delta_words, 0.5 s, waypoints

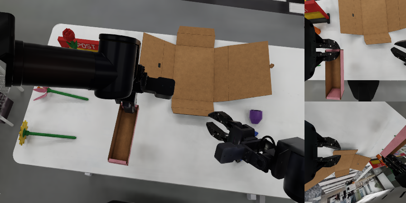R 204 847 269, -45 61 65, 13 -68 72, 24. L -67 794 300, -1 100 0, -16 0 -99, 8. Camera 926, 0 93 37, 100 0 0

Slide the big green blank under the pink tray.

R left 11 down 3 away 4 tipaway 2 ccw 4 tipright 1 open 1 L left 1 tipaway 0 close 8
